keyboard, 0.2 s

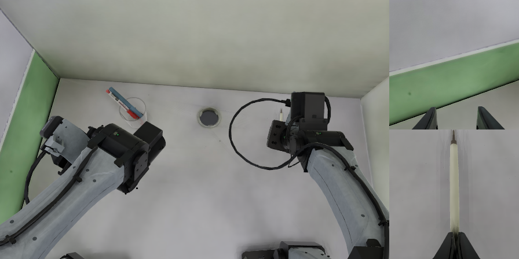R 227 691 258, 5 90 43, 97 6 -23, 4. L -275 539 185, -87 25 42, 43 1 90, 30. Camera 765, 0 93 37, 100 0 0

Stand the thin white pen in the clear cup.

R> a19 r7 w2 k2 e1 j2 x4
